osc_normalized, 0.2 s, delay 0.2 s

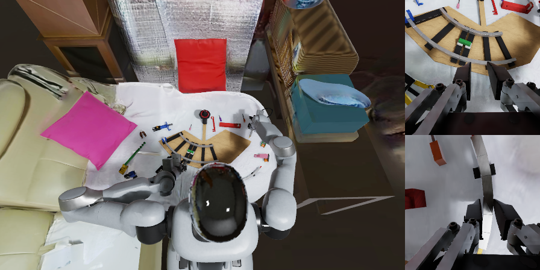R 694 -346 27, 36 -7 -93, -24 -97 -2, 19. L 361 135 255, 62 -25 -74, -11 -97 23, 24. Camera -80 34 1396, 47 -1 -88, -2 -100 -1

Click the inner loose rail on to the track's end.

[-0.005, 0.005, 0.058, 0.000, -0.002, 0.001, 1.00, 0.000, 0.000, 0.000, 0.000, 0.000, 0.000, 0.50]
